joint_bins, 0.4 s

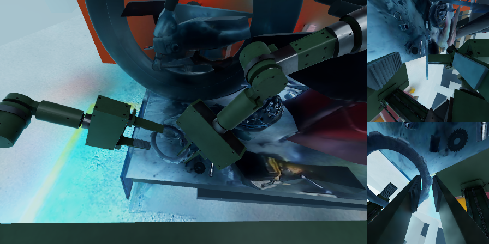R joints 26 83 -25 -111 108 33 135, 364 -10 120, -1 48 -88, -65 -67 -36, 19. L joints 12 45 -8 -134 -84 34 -89, 399 81 158, 3 -87 -49, 1 -49 87, 86. Torso joints 427. Base. Head 0 52. Camera 141 -2 556, 62 -1 -79, -1 -100 0

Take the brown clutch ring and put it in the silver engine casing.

128 128 128 128 128 128 128 0 128 128 128 128 128 128 128 82 128 128 128 128 128 128
